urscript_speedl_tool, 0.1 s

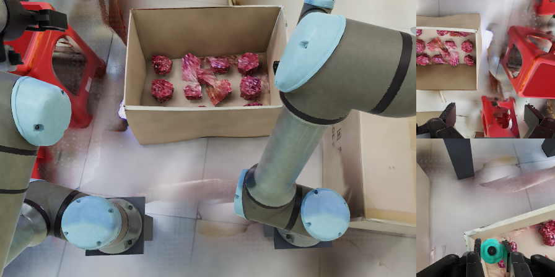R 262 994 476, -11 92 -39, -96 0 27, 30. L -332 563 404, -1 88 48, -100 1 -4, 88. Camera 1377, 0 96 29, 100 0 0

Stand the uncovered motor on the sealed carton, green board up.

speedl(in_tool([0.098, -0.166, -0.142, 0.00, 0.00, 0.00]), a=5) # right
rq_move(255) # right
speedl(in_tool([0.000, 0.000, 0.000, 0.00, 0.00, 0.00]), a=5) # left
rq_move(0) # left
